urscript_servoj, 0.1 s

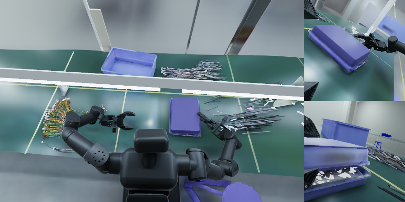R joints -1 -40 -18 -66 -77 60 39, 472 -387 94, 73 64 -23, -1 -33 -95, 59. L joints -86 58 -132 -82 -8 -56 20, 359 127 168, 12 -96 -25, -61 13 -78, 108. Camera -110 -24 1345, 49 3 -87, 5 -100 -1
servoj([-0.0260, -0.6940, -0.3120, -1.1453, -1.3415, 1.0508, 0.6857]) # right
rq_move(115) # right
servoj([-1.5073, 1.0169, -2.3057, -1.4291, -0.1324, -0.9741, 0.3523]) # left
rq_move(0) # left

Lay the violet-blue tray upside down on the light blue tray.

servoj([-0.0369, -0.7126, -0.3025, -1.1169, -1.3279, 1.0515, 0.7139]) # right
rq_move(113) # right
rq_move(1) # left
